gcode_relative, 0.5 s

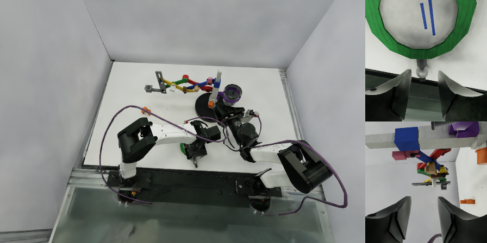R 315 -94 196, 92 40 3, 0 9 -100, 42. L 124 -3 40, 12 4 -99, 30 -95 0, 40. Camera -159 42 930, 47 3 -88, 6 -100 0

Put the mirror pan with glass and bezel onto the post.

T1 G91 G1 X0.0 Y0.0 Z0.0 A0.0 B0.0 C0.0 S42.0
T2 G91 G1 X0.5 Y0.7 Z-11.6 A0.0 B0.0 C0.0 S38.7
